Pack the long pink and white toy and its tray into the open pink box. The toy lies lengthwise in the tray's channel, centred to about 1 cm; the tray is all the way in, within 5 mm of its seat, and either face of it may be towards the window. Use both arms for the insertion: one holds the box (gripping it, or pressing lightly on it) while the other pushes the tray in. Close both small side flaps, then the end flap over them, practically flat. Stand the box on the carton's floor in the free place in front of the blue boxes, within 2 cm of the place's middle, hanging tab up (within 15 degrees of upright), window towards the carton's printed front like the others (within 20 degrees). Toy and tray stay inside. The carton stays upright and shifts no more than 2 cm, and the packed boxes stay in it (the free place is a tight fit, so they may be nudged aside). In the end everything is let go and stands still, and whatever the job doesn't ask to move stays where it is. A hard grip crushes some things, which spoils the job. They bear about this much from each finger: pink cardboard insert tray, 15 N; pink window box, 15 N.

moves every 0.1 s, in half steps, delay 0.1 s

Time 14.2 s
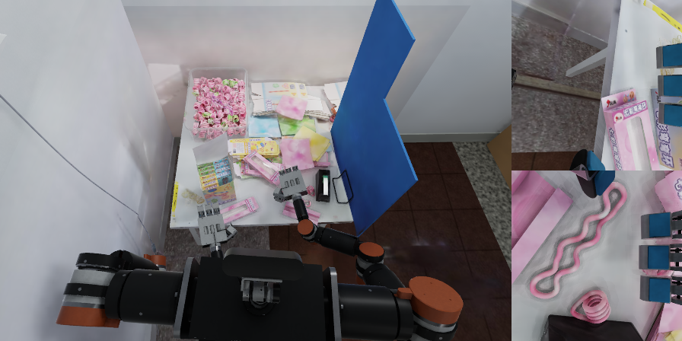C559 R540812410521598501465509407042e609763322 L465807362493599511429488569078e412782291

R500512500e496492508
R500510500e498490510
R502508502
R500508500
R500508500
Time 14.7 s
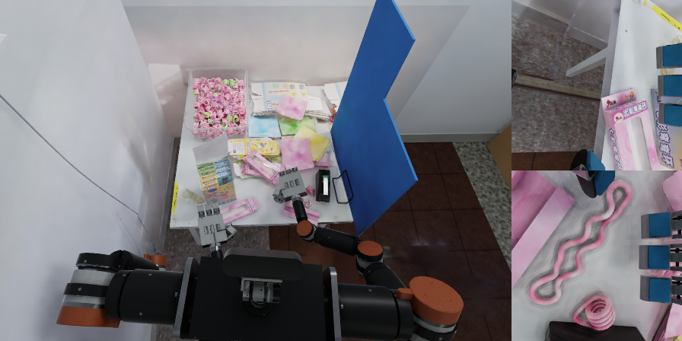C559 R540815410521598501464509407042e608762323 L465807362493599511429488569078e412782291

R500508500
R500506500
R500506500
R500506500
R500504500
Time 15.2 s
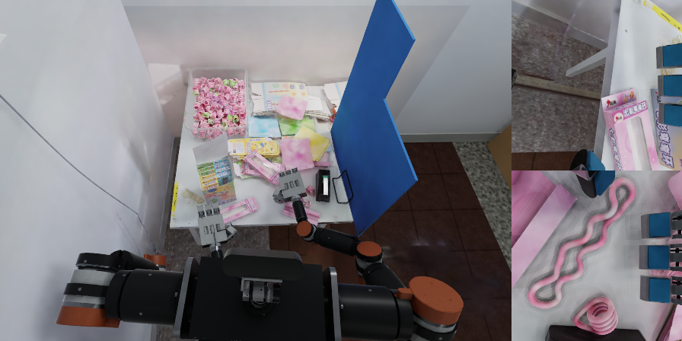C559 R540817411521598501464509407042e608763322 L465807362493599511429488569078e412782291

R500504500
R500506500
R498506500e498492508
R498504500e498492510
R502502500
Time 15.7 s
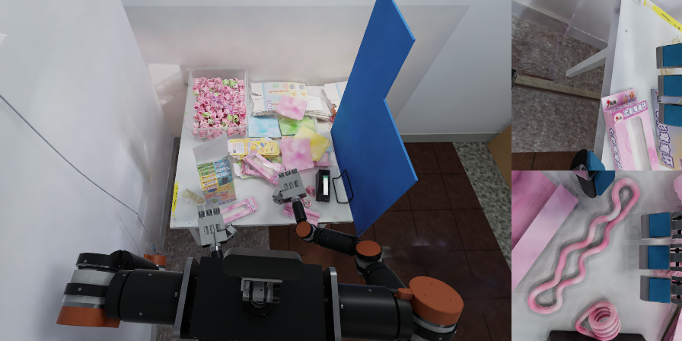C559 R540818410521598501464509407042e607762323 L465807362493599511429488569078e412782291

R502504500
R500506500
R500506500
hold
hold
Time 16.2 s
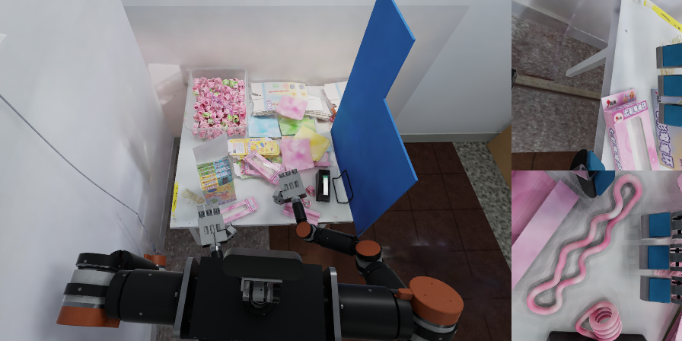C559 R540819411521598501464509407042e607762323 L465807362493599511429488569078e412782291

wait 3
R498502500
R498504500
hold
R500504500
R500506500
